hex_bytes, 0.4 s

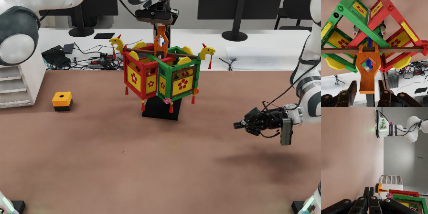R 296 675 814, -98 21 -4, -20 -98 -1, 1. L 5 380 1048, 8 86 51, -98 -2 18, 38. Camera 817, 0 59 81, 100 -1 0

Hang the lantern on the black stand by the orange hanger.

800800800800800800FFF7F58006298008008008DD
